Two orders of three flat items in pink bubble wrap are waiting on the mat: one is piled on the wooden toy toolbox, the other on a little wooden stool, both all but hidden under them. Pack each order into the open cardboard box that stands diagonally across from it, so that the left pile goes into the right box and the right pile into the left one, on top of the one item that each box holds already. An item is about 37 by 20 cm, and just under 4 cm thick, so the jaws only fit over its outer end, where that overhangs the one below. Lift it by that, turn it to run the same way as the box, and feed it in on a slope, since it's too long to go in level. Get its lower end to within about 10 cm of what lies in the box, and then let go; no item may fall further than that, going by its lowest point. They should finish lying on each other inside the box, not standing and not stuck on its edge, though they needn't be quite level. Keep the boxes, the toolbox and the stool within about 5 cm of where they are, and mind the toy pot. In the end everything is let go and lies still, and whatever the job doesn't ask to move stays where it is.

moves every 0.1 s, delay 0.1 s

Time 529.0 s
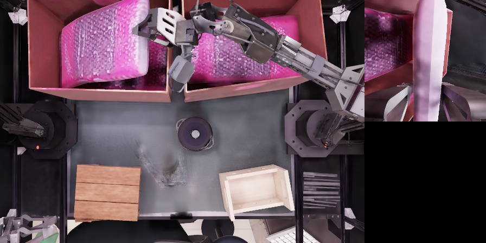C589 R474649304414551506551586501032 L425657189588548499548412499053

R502490500
R502493500
R502495500
R501498501
hold
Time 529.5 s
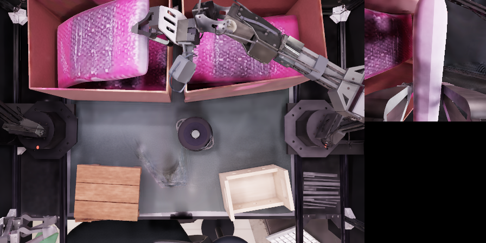C589 R475646304413549506549587501032 L425657189588548499548412499053

hold
hold
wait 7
R500501499500500499523
R500500499500500500523
R500503499499500499519
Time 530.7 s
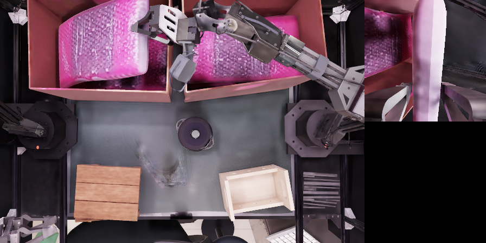C589 R475645305413549507549587502042 L425657189588548499548412499053

R500505500
R500506500
R500506501
R500507501
R508499500
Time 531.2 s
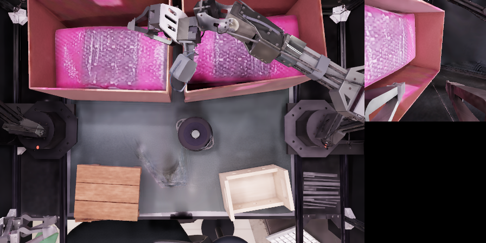C589 R475644304413548507549587501053 L425657189588548499548412499053

R516488500
R526476499
R533468499
R533470492
R530471484
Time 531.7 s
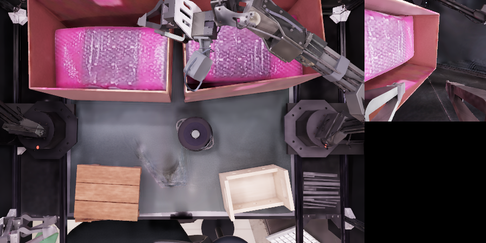C589 R484634303413548506549587501053 L425657189588548499548412499053

R522479479
R516486479
R507499486
R501506493
R498510498
